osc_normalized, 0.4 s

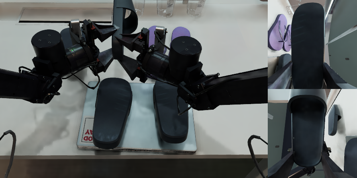R 376 46 213, 56 83 -1, -2 0 -100, 63. L 408 49 212, 59 -81 0, -1 -1 100, 70. Camera -119 12 674, 62 -1 -79, 0 -100 1

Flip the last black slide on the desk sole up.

[0.001, 0.000, 0.007, -0.001, -0.004, -0.007, -0.99, 0.007, 0.003, -0.005, -0.003, 0.020, 0.001, 0.33]
